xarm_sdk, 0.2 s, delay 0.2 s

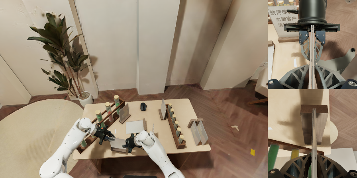R 411 125 142, 10 70 -70, -99 13 -1, 14. L 419 195 224, -11 -78 -61, -99 14 0, 6. Camera -59 8 1243, 71 3 -71, 3 -100 -2
right.set_servo_cartesian([411.0, 124.6, 142.5, -179.0, 45.2, -96.9])
right.set_gripper_position(140)
left.set_servo_cartesian([419.1, 195.1, 224.5, -179.9, -52.1, -98.4])
left.set_gripper_position(61)

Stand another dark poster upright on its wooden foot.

right.set_servo_cartesian([408.0, 88.6, 138.0, -177.3, 44.9, -95.5])
right.set_gripper_position(398)
left.set_servo_cartesian([419.7, 194.3, 225.0, -180.3, -52.3, -97.5])
left.set_gripper_position(0)
